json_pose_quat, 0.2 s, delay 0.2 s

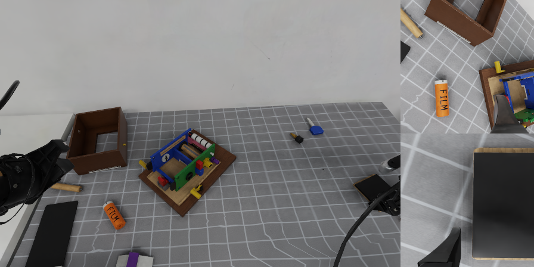R 272 -448 19, 23 11 -97, 38 -92 -1, 97. L 224 298 263, 64 -5 -77, 49 -74 46, 23. Camera 11 38 597, 66 2 -75, 0 -100 -3
{"right": {"position": [0.272, -0.448, 0.019], "rotation": [0.031, -0.973, -0.191, -0.125], "gripper": 0.097}, "left": {"position": [0.224, 0.298, 0.263], "rotation": [0.143, 0.881, 0.330, 0.309], "gripper": 0.023}}

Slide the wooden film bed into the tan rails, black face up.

{"right": {"position": [0.275, -0.448, 0.013], "rotation": [0.027, -0.972, -0.196, -0.126], "gripper": 0.098}, "left": {"gripper": 0.022}}
